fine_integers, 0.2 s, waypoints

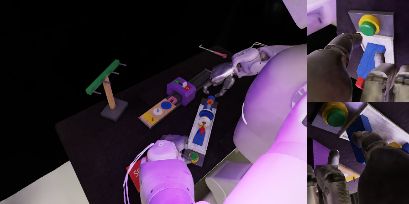R 348 -82 77, -5 18 -98, -95 -31 -1, 31, tips -57 -75 197, -51 -110 196, -28 -77 100, -9 -79 93, 10 -87 83. L 212 242 74, -20 -33 -92, 86 -51 -1, 32, tips -50 76 197, -49 115 197, -23 75 103, -3 77 97, 16 85 87. Camera 59 525 703, 52 -42 -75, -63 -78 -1
34825,-8185,7739,-24494,17672,2173,3101,-5668,-7453,19725,-5053,-10985,19608,-2767,-7663,9969,-889,-7931,9332,960,-8676,8290,21213,24196,7371,25231,14447,-5126,3165,-5041,7562,19691,-4863,11504,19696,-2260,7527,10279,-293,7734,9710,1567,8468,8727

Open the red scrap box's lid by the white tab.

34825,-8188,7737,-24493,17661,2176,3400,-5666,-7457,19724,-5014,-10897,19576,-2767,-7663,9969,-889,-7931,9332,953,-8686,8282,22158,27053,7586,25736,14802,-4350,3400,-5032,7579,19686,-4854,11481,19688,-2260,7526,10280,-293,7734,9710,1561,8478,8719
